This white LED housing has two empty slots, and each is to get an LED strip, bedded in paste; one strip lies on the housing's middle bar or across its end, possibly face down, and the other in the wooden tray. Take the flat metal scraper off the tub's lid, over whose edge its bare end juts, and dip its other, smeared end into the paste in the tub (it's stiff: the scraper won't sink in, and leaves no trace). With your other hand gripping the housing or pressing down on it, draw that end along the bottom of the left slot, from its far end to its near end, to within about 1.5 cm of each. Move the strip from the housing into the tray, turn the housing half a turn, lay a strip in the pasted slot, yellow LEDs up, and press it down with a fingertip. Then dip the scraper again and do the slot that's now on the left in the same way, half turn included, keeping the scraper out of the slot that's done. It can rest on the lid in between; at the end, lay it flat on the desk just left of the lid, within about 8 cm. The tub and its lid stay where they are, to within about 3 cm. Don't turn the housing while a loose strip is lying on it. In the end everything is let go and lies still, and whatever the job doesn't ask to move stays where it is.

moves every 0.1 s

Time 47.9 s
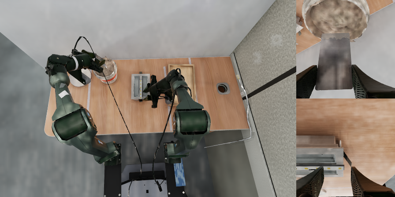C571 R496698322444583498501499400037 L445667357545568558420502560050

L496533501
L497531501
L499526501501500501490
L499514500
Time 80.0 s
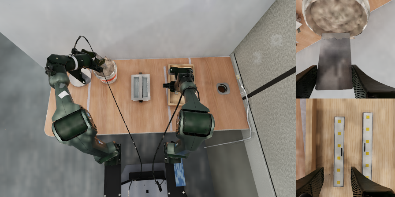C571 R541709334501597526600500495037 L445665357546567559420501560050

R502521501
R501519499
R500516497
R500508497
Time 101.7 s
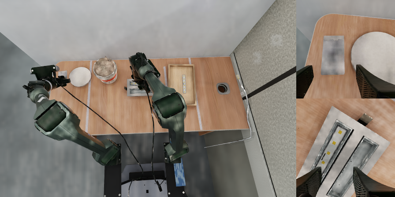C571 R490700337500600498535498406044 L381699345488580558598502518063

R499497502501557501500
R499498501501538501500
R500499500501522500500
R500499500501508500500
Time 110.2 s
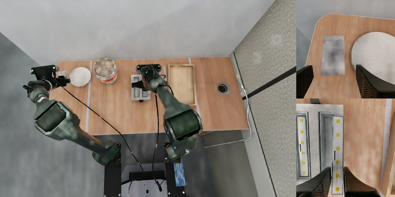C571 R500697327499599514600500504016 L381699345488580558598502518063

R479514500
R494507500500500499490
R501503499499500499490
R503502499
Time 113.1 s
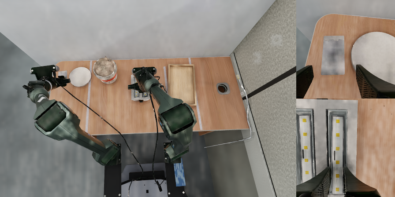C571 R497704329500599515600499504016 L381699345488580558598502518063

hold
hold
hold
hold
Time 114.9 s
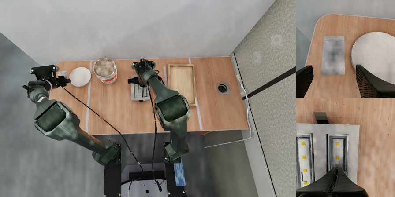C571 R496706337500599512600499505000 L381699345488580558598502518063

R502522494
R501519494
R501516495
R501516494
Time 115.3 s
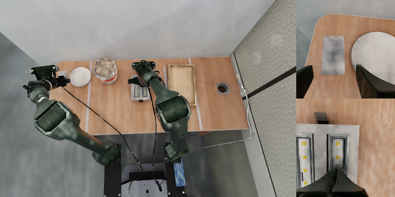C571 R496706337500599514600500505000 L381699345488580558598502518063

R501516494
R501514495
R501512495
R499501497498500500500
R497490498498500501500
R499474494
R500458490498499501500
R504452476
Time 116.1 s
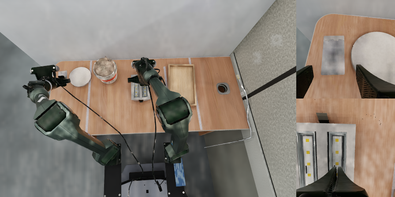C571 R497699336501599511600499505000 L381699345488580558598502518063

R508452464498499501500
R509464466499499501540
R509475472499500500540
R505488487500500501540
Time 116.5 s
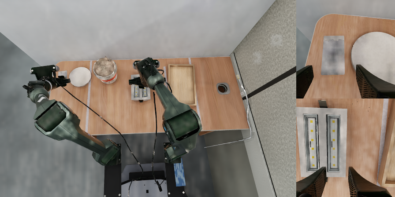C571 R500688327501599510600498505037 L381699345488580558598502518063

R502494498501500501520
R501498501501500501506
R500498500
R499498500
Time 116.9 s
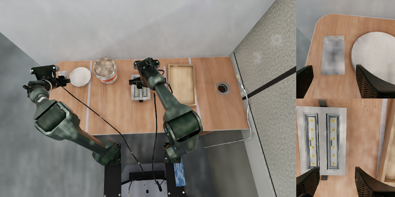C571 R500687327501599511600498505049 L381699345488580558598502518063

R500498500
R500498500
R499498500
R499498500
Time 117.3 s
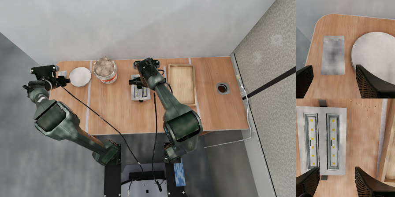C571 R500687327501599511600498505049 L381699345488580558598502518063

R500498500
R500498500
R499498500
R499498500
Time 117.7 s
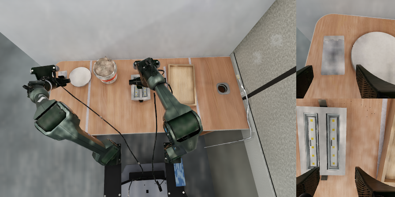C571 R500687327501599511600498505049 L381699345488580558598502518063

R500498500
R500498500
R499498500
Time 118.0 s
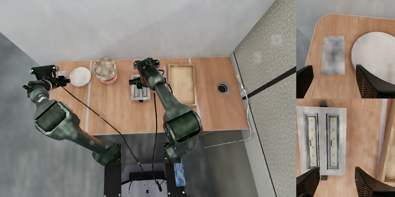C571 R500687327501599511600498505049 L381699345488580558598502518063

R499498500
R499498500
R500498500
R500498500
R499498500
R500498500
R500498500
R500498500
R500498500
done
